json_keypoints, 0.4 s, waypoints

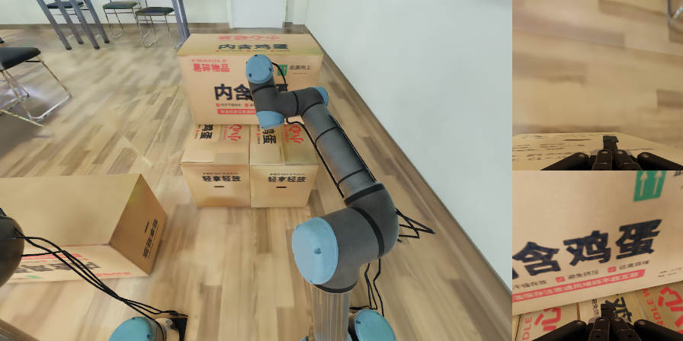R 747 -50 542, 70 -8 -71, -19 -98 -8, 0. L 382 1087 327, 24 23 -94, 97 3 25, 0. Camera -46 -5 973, 68 -2 -73, -3 -100 0
{"right": {"points": [662.4, -40.5, 626.9, 748.8, -39.9, 542.9, 744.9, -59.7, 541.3]}, "left": {"points": [353.7, 1058.8, 440.1, 392.2, 1086.8, 329.5, 372.8, 1086.2, 324.4]}}

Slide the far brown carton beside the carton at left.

{"right": {"points": [646.5, -61.4, 619.1, 728.0, -61.0, 530.5, 723.2, -80.2, 528.2]}, "left": {"points": [356.2, 1022.5, 441.1, 394.7, 1050.3, 330.5, 375.4, 1049.7, 325.4]}}
